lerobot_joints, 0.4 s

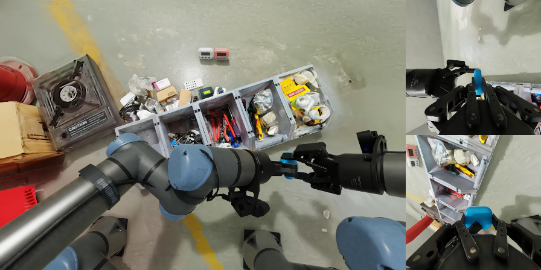R joints -93 -73 -127 -71 125 41, 337 -302 216, 0 57 -82, -71 -58 -40, 65. L joints -123 -105 -117 -10 46 131, 329 -287 225, 0 -82 -57, 0 57 -82, 20. Camera 348 -75 653, 13 4 -99, 7 -100 -4
{"right_j1.pos": -92.6, "right_j2.pos": -73.4, "right_j3.pos": -127.5, "right_j4.pos": -70.8, "right_j5.pos": 124.8, "right_j6.pos": 41.0, "right_grip.pos": 74, "left_j1.pos": -123.0, "left_j2.pos": -105.0, "left_j3.pos": -117.1, "left_j4.pos": -10.1, "left_j5.pos": 46.2, "left_j6.pos": 130.7, "left_grip.pos": 22}

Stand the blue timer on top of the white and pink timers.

{"right_j1.pos": -93.0, "right_j2.pos": -73.5, "right_j3.pos": -127.3, "right_j4.pos": -71.2, "right_j5.pos": 125.2, "right_j6.pos": 40.6, "right_grip.pos": 93, "left_j1.pos": -123.0, "left_j2.pos": -105.0, "left_j3.pos": -117.0, "left_j4.pos": -10.2, "left_j5.pos": 46.1, "left_j6.pos": 130.7, "left_grip.pos": 0}
